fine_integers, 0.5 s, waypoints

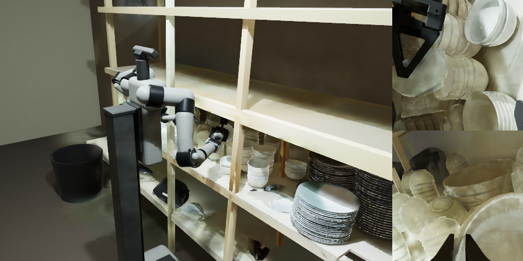R 468 18 232, 65 76 5, 74 -61 -29, 8. L 359 108 223, 47 -79 -39, -49 13 -86, 88. Camera -761 -1414 906, 56 75 -34, 80 -60 0
46832,1783,23150,-16728,-4880,-15408,800,35928,10766,22339,-11015,22904,-16821,8794

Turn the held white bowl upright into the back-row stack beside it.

51306,1882,21609,-18924,-8332,-15923,0,34487,12203,21434,-10059,23777,-14707,8973
